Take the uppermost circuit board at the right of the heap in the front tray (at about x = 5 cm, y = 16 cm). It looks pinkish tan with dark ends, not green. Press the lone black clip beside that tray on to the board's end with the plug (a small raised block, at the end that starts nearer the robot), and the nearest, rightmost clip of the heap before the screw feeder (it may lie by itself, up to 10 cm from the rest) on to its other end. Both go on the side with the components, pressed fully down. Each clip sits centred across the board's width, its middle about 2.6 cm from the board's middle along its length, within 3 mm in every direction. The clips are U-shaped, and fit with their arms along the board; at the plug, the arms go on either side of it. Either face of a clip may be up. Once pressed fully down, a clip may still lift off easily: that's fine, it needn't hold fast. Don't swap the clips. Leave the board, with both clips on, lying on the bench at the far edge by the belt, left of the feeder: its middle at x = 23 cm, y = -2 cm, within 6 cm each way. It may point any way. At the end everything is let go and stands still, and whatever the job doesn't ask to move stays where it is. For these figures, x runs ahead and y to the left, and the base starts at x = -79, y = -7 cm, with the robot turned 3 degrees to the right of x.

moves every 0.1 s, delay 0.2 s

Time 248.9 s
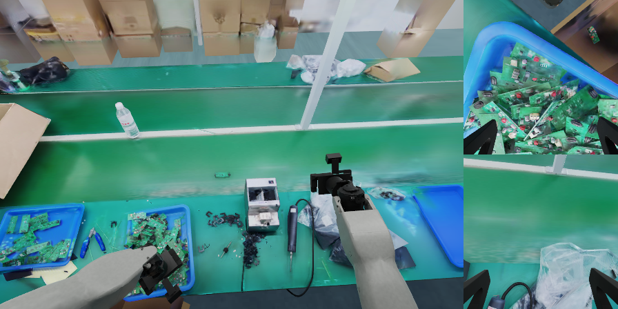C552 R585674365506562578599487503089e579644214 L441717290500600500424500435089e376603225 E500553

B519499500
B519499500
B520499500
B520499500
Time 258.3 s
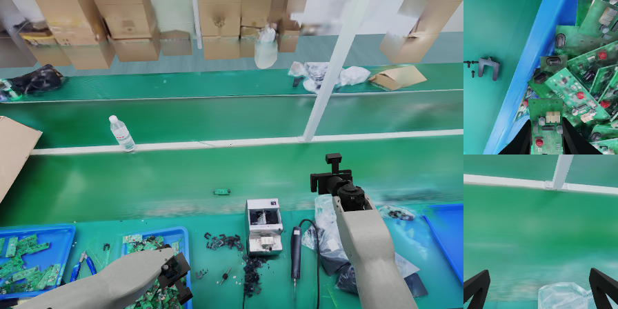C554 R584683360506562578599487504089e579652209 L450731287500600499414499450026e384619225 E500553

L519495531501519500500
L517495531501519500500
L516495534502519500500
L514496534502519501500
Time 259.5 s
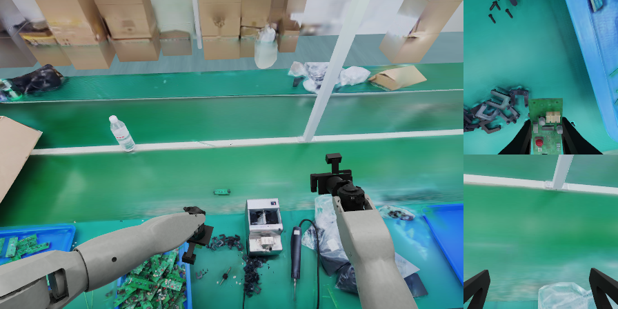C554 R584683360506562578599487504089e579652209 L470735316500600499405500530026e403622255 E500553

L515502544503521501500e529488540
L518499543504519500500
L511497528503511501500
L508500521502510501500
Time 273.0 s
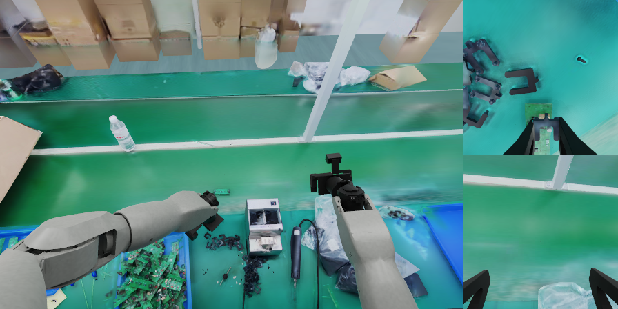C554 R584683360506562578599487504089e579652209 L477742332499600500427499568021e417619272 E500553

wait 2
L501502498500502500490
L502503496500503500490
L503503496500503500490
L504504496500503500490
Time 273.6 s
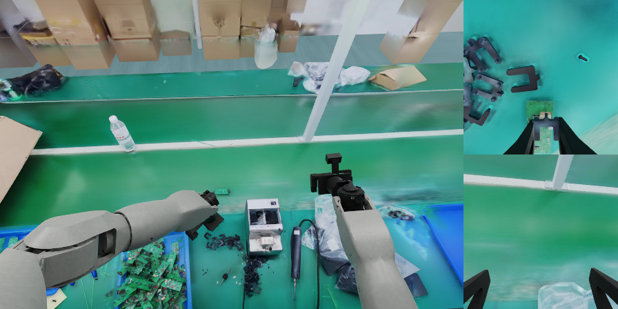C554 R584683360506562578599487504089e579652209 L477742332499600499428500569021e418619272 E500553

L503502498
L503500500e501504497
Le500504496
hold
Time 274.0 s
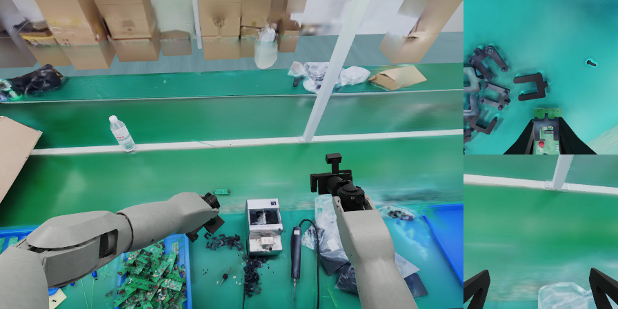C554 R584683360506562578599487504089e579652209 L478743331499600500430500571021e418619272 E500553

L500502498
L500502498
L499501499
hold
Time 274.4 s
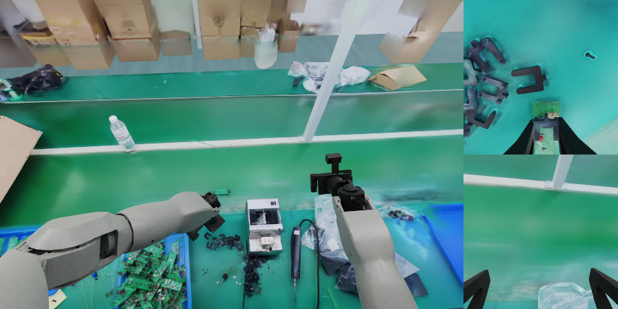C554 R584683360506562578599487504089e579652209 L478742331500600500429500571021e418620271 E500553

hold
hold
L499500500
L497501499
L497501499
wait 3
L499500500
L497501500
L497501500
hold
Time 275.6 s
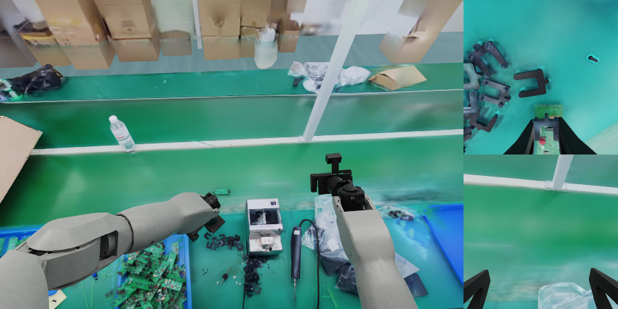C554 R584683360506562578599487504089e579652209 L478743330500600499430500571021e418620271 E500553

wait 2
L498500501
L498500501
L497500501
L497500501
L497502500
L498502501e501504496
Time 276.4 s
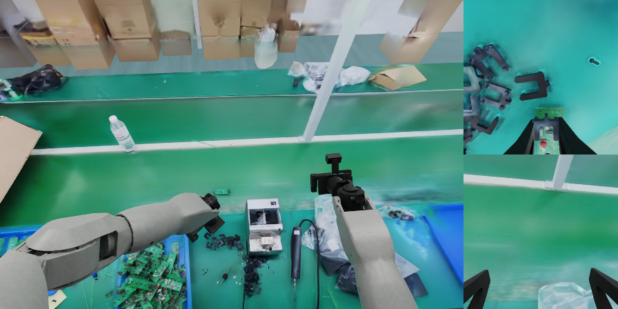C554 R584683360506562578599487504089e579652209 L478743330500600499430501571021e418620271 E500553

L500503501e502505496
L499506498
L501506498
L501506498
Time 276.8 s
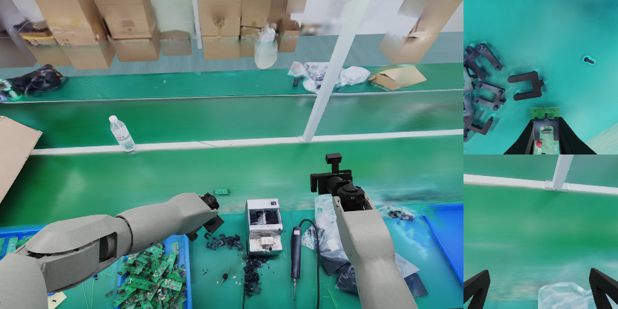C554 R584683360506562578599487504089e579652209 L477744331500600500430500571021e418621270 E500553

L498505498
L496504499
L499503499
hold
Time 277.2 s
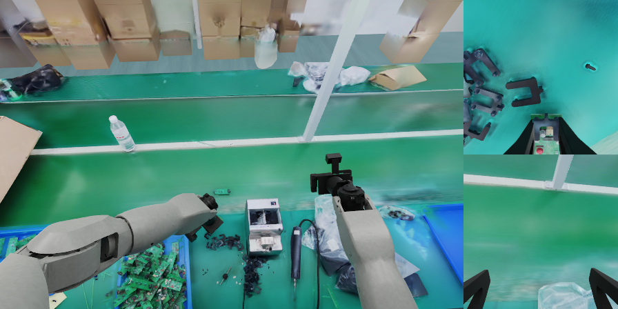C554 R584683360506562578599487504089e579652209 L476745330501600499430501571021e418621270 E500553

hold
L499501500500500500520
L499501500500500500520
L499500500500500500514
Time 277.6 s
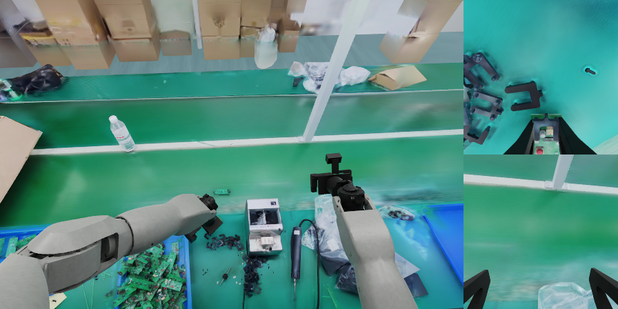C554 R584683360506562578599487504089e579652209 L476745330501600499430501571025e418621270 E500553

hold
hold
hold
hold
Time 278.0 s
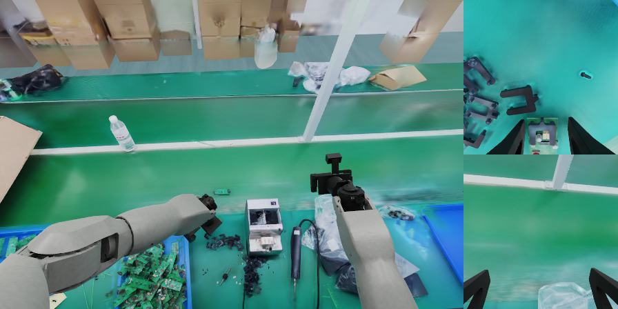C554 R584683360506562578599487504089e579652209 L475746331500600499430501571038e418621270 E500553

L500496500
L500493500
L502491500
L500491500
L502481495500491501500
L508471489500483501500
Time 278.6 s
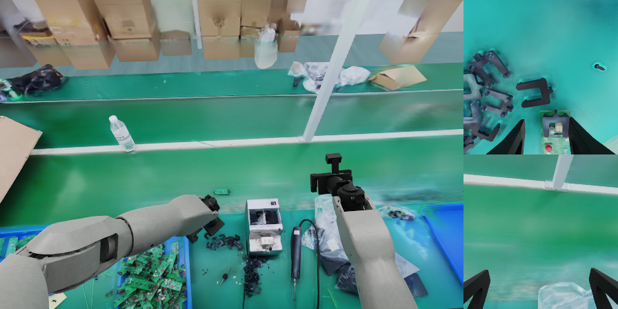C554 R584683360506562578599487504089e579652209 L478744329500600499431501572038e417622268 E500553

L514478472499481498500
L511492458498482498500e484508476
L507504447496482499500e484505479
L505501454498482500500
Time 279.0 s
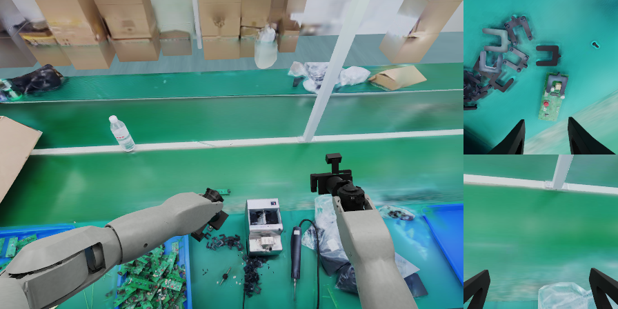C554 R584683360506562578599487504089e579652209 L483733325500600502415499552038e412624261 E500553

L503498477500489500500
L506499476500489499500
L506499470500484499500e490500489
L505500471499488499500e490496496
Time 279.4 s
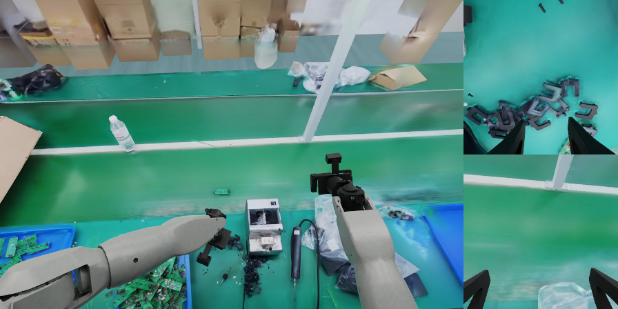C554 R584683360506562578599487504089e579652209 L484733312498600501406498535038e408627254 E500553

L503500471499489500495
L504497475501484500495
L503498479499488499500
L505502469498489499500
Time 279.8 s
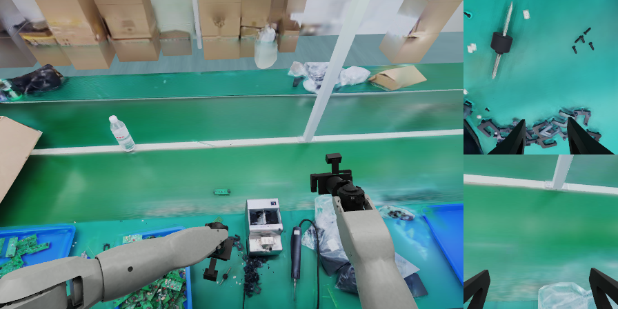C554 R584683360506562578599487504089e579652209 L487732302499600501401499513034e406628249 E500553

L508501465499484500500
L505502473499489500500
L510501474499489499500
L513499477500484500500
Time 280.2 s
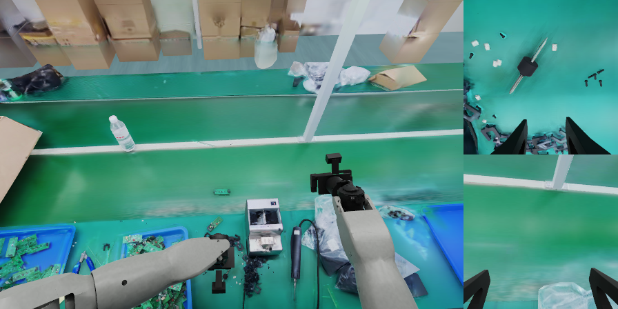C554 R584683360506562578599487504089e579652209 L489733290499600500400499497034e405630242 E500553

L520500476500481499500
L526502472498482498500
L533503476498481499500
L538502481499481499500
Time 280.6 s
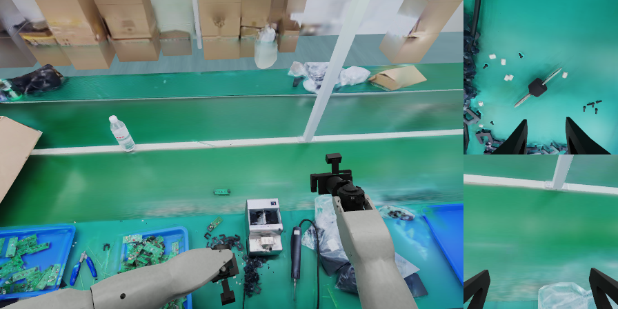C554 R584683360506562578599487504089e579652209 L492734284498600501404498472034e408634236 E500553

L542501489500482498500
L542502493499482498500
L526502495499489499500
L528502495499489499500
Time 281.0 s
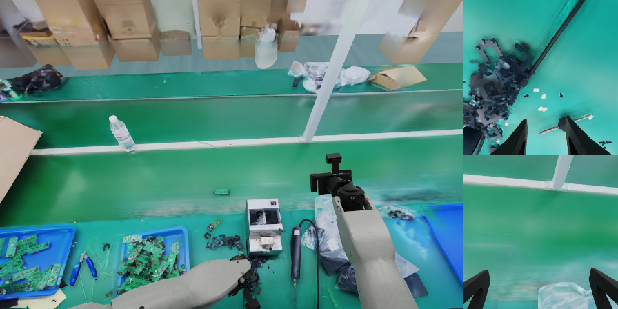C554 R584683360506562578599487504089e579652209 L507734279499600501415499447034e417641231 E500553

L530502497500486500500
L525503497499488500500
L525502495499491499500
L522502496500490499500
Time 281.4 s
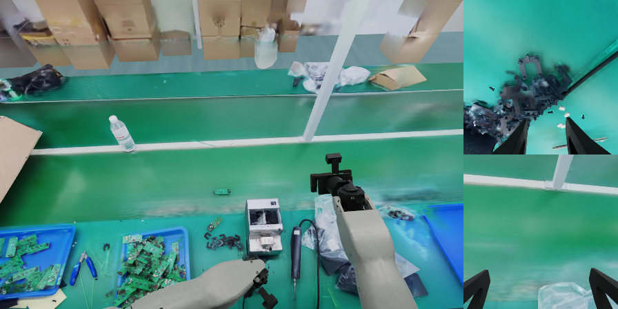C554 R584683360506562578599487504089e579652209 L516736278498600500425499434034e426645229 E500553

L520502497500491500500
L517503495499493500500
L512501497499495499500
L506502497
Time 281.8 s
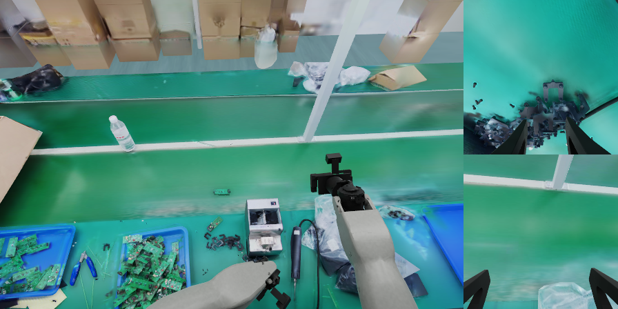C554 R584683360506562578599487504089e579652209 L524736277499600500433499426034e433647228 E500553

L502505496
L500507495
L500507495
L502506495
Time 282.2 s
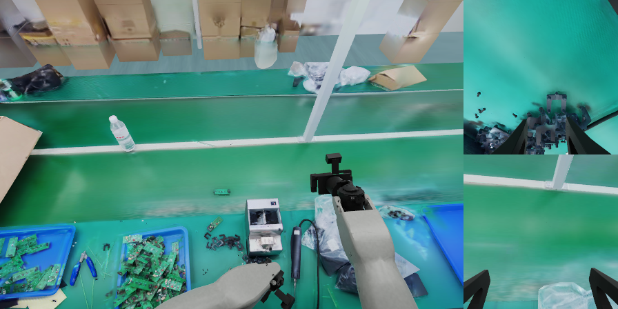C554 R584683360506562578599487504089e579652209 L525738275499600499435499424034e435648226 E500553

L503504496
L502502497
hold
hold
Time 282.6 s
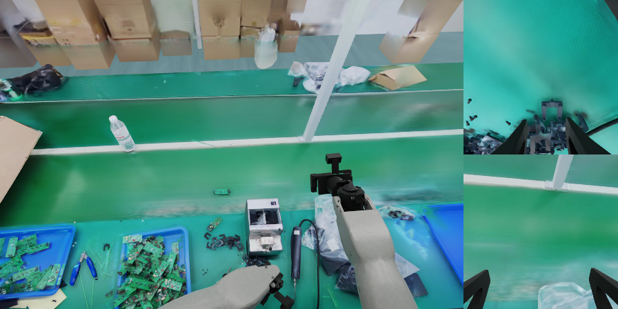C554 R584683360506562578599487504089e579652209 L525740274499600499435499424034e436648225 E500553

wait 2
L498505499
L496509498
L494510497
L496508498
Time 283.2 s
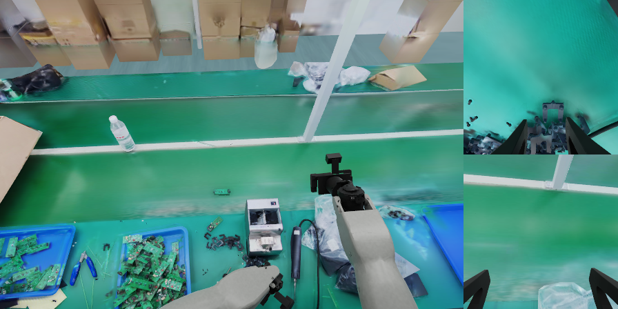C554 R584683360506562578599487504089e579652209 L524741274499600500435499424034e436648225 E500553

L499507499
L499508500
L501505500
L501504499
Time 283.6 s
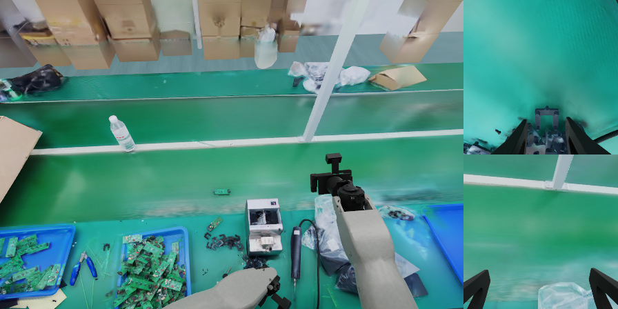C554 R584683360506562578599487504089e579652209 L523744274499600500436499424034e436649224 E500553

L501506499
L500505499
L499503499
hold
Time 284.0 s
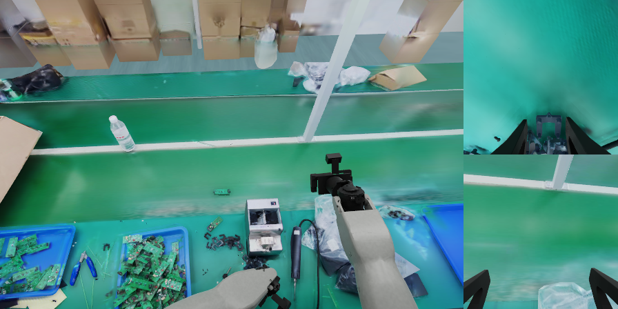C554 R584683360506562578599487504089e579652209 L523746274499600500435500424034e437649224 E500553

hold
L499500500500501501477
L499500500500501501477
L499500501500500500488
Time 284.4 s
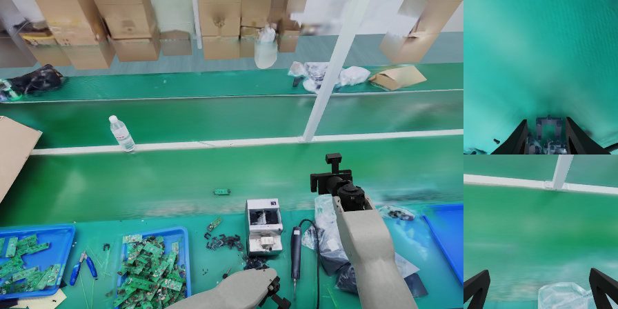C554 R584683360506562578599487504089e579652209 L524746274500600501435500424023e437649224 E500553

L499500500500500500489
L500500500500500500489
hold
L500497500
L499494500
L500491500
L502489501
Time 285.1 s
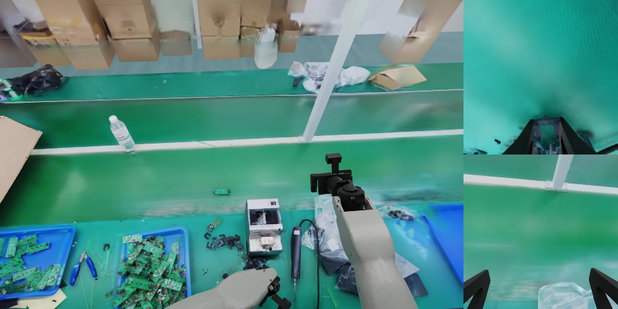C554 R584683360506562578599487504089e579652209 L524746274499600500435499424022e437649224 E500553

L496477509500493500490
L489465518501486500490
L477471516501484499490
L467483508501485500490
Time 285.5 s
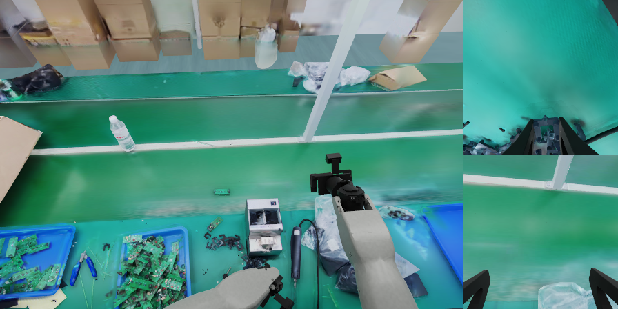C554 R584683360506562578599487504089e579652209 L523737276499600500442499419022e434648224 E500553

L469495497499489501490
L467501491498490501490
L466499493499488500490
L465498495500488499490
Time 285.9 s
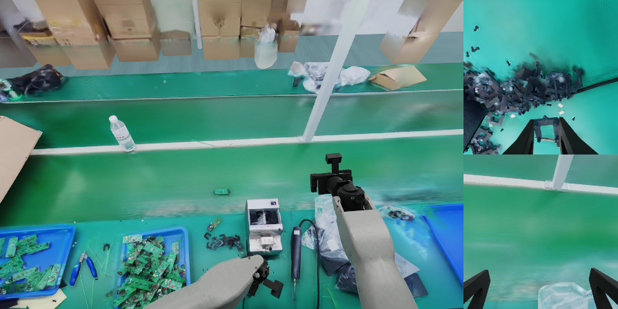C554 R584683360506562578599487504089e579652209 L511733279498600500457499410022e426646220 E500553

L462499497500488500490
L461499498500487500490
L466500496500488500490e486496475
L468500500499486500490e492498475
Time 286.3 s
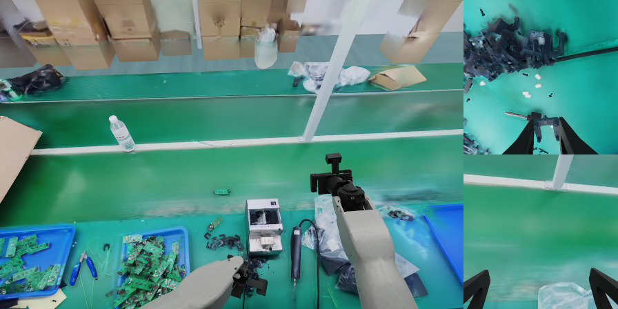C554 R584683360506562578599487504089e579652209 L497732278499600500475500403022e419644213 E500553

L468501503499483500490
L481500502500490500490
L488499510500490500490
L485498521500485500490e515506491
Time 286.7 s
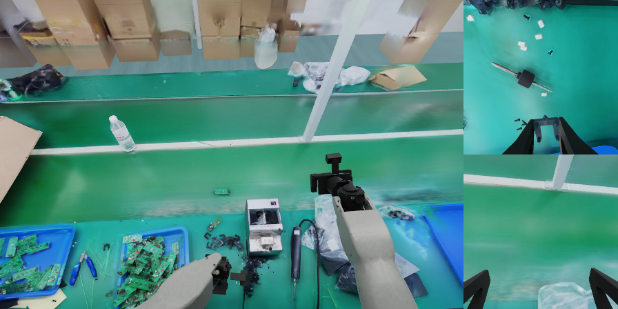C554 R584683360506562578599487504089e579652209 L484732280499600499494499400022e416644206 E500553

L489499532501482499490e526511494
L498502534501482499490
L509502517499489499490
L512500522500491499490
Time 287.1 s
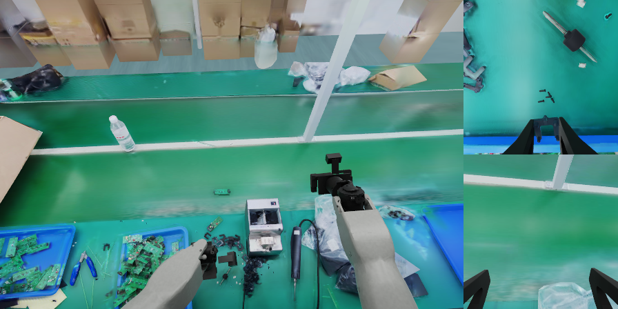C554 R584683360506562578599487504089e579652209 L476732292497600501517501401022e420645205 E500553

L508500532501489499490e537511509
L508499537500487499490e544512510
L514499537501487499490e546511515
L520500534500488498490
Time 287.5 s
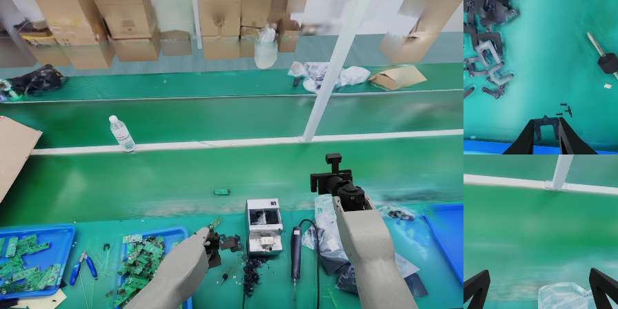C554 R584683360506562578599487504089e579652209 L476732303497600500532501405022e431649210 E500553

L517500533500488499490
L511499536500488499490e544504521
L509497542501487499490e549502523
L513499539501487499490e550500524
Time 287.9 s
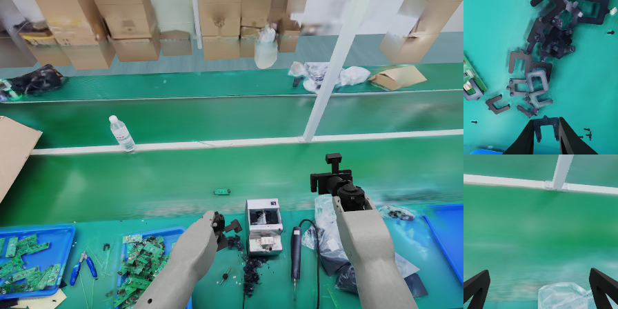C554 R584683360506562578599487504089e579652209 L481734315498600499547499412022e447651218 E500553

L520499537501488498490
L519499533501489499490
L512498530500490499490
L507497526500492500490e532493521
